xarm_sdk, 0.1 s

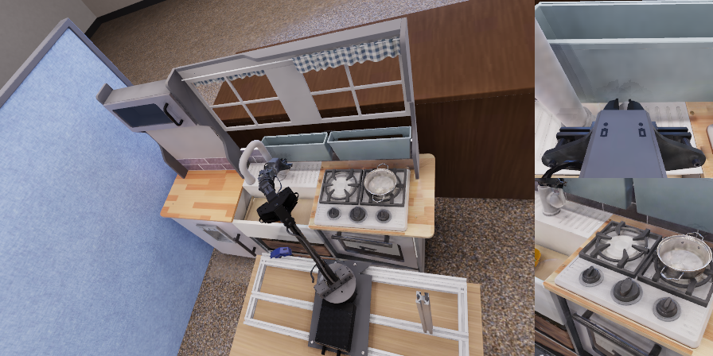R 395 267 87, 83 2 -56, 2 -100 -2, 11. Camera -202 -259 966, 45 49 -75, 27 -87 -41
arm.set_servo_cartesian([394.9, 266.8, 86.8, -178.4, -56.0, -0.4])
arm.set_gripper_position(160)

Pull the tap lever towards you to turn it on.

arm.set_servo_cartesian([369.5, 267.9, 79.6, -178.7, -61.1, 0.2])
arm.set_gripper_position(119)
